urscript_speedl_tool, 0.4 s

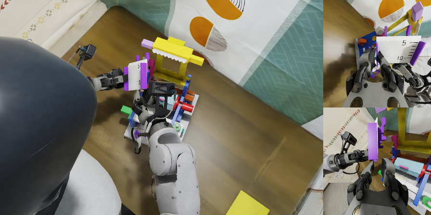R -62 878 357, -37 33 87, 84 51 17, 20. L -119 915 425, 82 40 41, 53 -80 -29, 4. Camera 1105, 0 94 33, 100 0 0

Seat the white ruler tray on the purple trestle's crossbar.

speedl(in_tool([0.001, 0.001, 0.050, 0.00, 0.00, 0.00]), a=5) # right
rq_move(213) # right
speedl(in_tool([0.000, 0.000, 0.000, 0.00, 0.00, 0.00]), a=5) # left
rq_move(255) # left
